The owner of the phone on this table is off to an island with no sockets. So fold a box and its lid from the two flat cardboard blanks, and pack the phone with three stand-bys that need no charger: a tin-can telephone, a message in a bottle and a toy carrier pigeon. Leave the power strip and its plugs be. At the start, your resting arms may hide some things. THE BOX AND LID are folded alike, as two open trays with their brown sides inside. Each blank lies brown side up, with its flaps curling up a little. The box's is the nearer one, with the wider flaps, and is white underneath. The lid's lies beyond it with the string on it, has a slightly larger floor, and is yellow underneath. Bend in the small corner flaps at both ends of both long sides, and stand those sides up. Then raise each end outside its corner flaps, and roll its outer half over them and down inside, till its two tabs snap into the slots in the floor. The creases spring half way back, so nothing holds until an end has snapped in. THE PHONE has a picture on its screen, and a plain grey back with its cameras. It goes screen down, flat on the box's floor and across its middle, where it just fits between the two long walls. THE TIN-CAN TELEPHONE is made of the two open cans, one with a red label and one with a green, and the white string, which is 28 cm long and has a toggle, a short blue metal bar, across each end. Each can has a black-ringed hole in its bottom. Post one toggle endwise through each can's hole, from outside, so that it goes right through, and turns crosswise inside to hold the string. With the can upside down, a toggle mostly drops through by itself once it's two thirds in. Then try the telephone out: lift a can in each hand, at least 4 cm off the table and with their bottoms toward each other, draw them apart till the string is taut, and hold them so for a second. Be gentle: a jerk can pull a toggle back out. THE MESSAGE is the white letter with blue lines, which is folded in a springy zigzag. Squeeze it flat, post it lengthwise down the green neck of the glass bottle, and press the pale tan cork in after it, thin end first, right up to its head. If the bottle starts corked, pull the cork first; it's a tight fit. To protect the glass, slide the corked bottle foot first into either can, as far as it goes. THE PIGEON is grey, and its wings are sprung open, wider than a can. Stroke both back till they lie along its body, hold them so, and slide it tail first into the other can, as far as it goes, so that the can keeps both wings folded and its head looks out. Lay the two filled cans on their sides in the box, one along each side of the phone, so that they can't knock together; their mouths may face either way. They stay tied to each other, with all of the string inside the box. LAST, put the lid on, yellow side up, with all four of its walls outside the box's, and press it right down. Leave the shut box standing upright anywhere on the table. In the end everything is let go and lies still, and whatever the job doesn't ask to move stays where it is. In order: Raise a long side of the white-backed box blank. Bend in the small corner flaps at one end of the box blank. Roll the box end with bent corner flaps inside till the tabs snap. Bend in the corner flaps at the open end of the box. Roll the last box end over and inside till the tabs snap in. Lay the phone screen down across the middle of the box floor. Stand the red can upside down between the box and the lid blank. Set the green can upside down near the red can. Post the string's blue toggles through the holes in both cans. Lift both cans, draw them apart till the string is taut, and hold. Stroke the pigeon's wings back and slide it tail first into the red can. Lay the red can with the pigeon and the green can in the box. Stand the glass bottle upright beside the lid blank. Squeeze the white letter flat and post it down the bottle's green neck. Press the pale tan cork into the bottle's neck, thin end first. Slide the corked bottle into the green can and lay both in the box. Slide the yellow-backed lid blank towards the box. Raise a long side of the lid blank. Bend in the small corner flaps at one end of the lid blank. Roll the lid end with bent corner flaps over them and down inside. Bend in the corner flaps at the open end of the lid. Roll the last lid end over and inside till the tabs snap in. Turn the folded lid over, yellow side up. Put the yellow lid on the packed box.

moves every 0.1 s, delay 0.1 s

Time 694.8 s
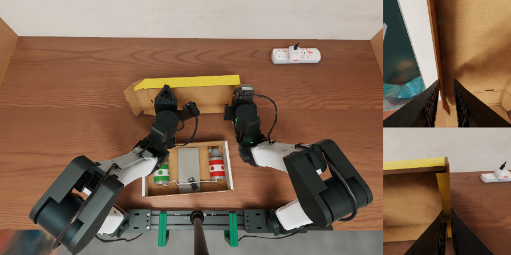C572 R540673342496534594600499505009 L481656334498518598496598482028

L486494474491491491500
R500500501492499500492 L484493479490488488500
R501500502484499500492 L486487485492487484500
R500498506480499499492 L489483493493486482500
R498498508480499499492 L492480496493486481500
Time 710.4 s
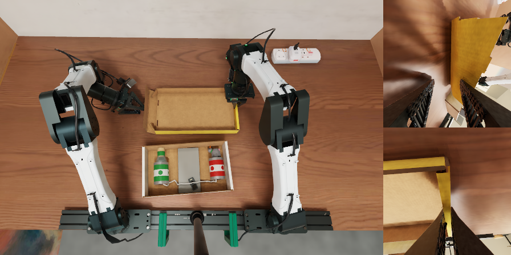C572 R544694338503597476600497502009 L454691334581558487558418498050

R505515495496500497492 L532495501498500491495
R506515496496500497492 L535497499493500497495
R506515495496500497492 L534498497492500507492
R505515495496500497492 L529498497493499516494
R505515495496500497492 L522495495494499522493
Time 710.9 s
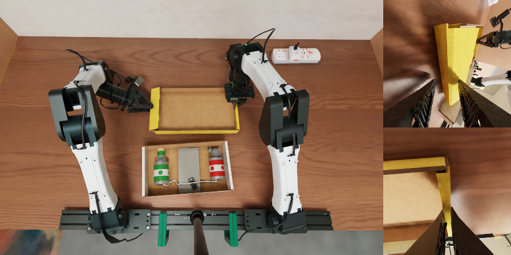C572 R544695338503597476600497502009 L464693335582556486556417499040

R505515495496500497492 L515492495495499527500
R505514495496500497492 L510493495495498529500
R505515495496500497492 L506495494496497530500
R505515495496500497492 L506496494496497530500
R505514495496500497492 L505497494497497530500
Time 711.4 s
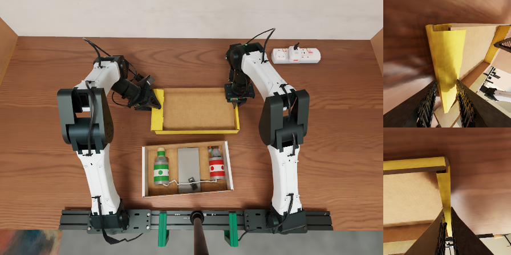C572 R544695338504597476600497502009 L468693335559579484580440500037

R505514494496500497492 L504499495498497530495
R505515495496500497492 L503500496498498530495
R505514494496500497492 L502502496499498530500
R504514494495501497492 L502502498500498530500
R504514494495501497492 L500503499500498528500
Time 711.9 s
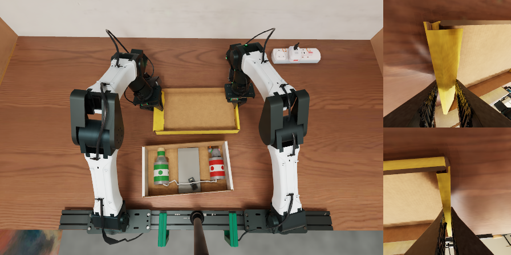C572 R545695338504597476600496503009 L470695334529594482596471500033

R504514495496501497492 L499503501501498525500
R504514494496501497492 L498505501501497522500
R504514494496501497492 L498505501501497516500
R504514494496501497492 L498504501500498510500
R504514494496501497492 L496502501500498508482
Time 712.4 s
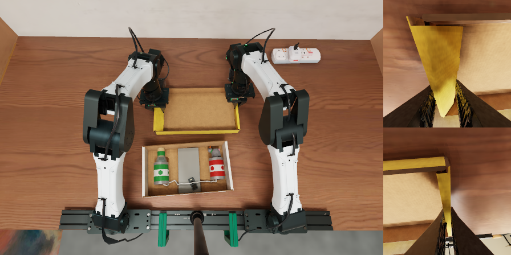C572 R545695338504597476600496503009 L470696334508598483600492501032

R504514494496501497492 L496502501500499507482
R504514494496501497492 L495501500500500507475
R504514494495501497492 L497500500500500505484
R504514493495501497492 L501499500500500503493
R504514494496501497492 L501499501500501503493
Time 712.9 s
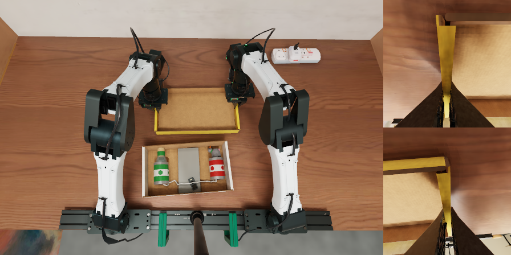C572 R545695338504597476600496503009 L467697334503598482600498503009

R504514494496501497492 L501499500500501503493
R504514494496501497492
R504514494496501497492
R504514494496501497492
R504514494496501497492 L502499500
R504514493496501497492 L502500500
R504514493496501497492
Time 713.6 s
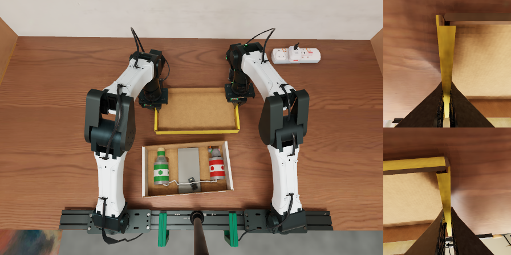C572 R545695338504597476600496503009 L467697334502598482600499502009

R504514493495500497492 L502499500
R504514493495500497492
R504514494496500497492 L502499500
R504514494496500497492 L502499499
R504514494496500497492 L502499499
R504514494496500497492 L502499499
R504514494496500497492
R504514493495500497492 L502499499
R504514493495500497492
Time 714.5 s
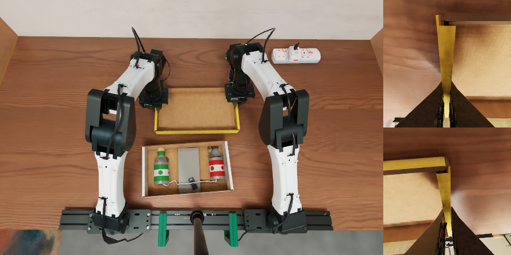C572 R545695338504597476600496503009 L467697334501598482600500502009

R504514494496500497492
R504514494496501497492
R504514494496501497492
R504514494496501497492
R501499497504500498492 L501489503508500500493
R498484501511499499492 L500479506516500500493
R498475501518499500492 L498472504522500500493
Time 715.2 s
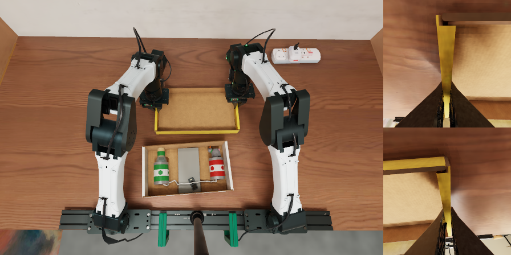C572 R545694338504598479600497503009 L467696334500599486600500502009

R498469504522500500492 L498468506525499500493
R498467505525500500492 L497467507527499501493
R496467504525500500492 L496468505527499501493
R495469500525500500492 L494470502526499502493
R494470499525500500492 L494471502526499502493
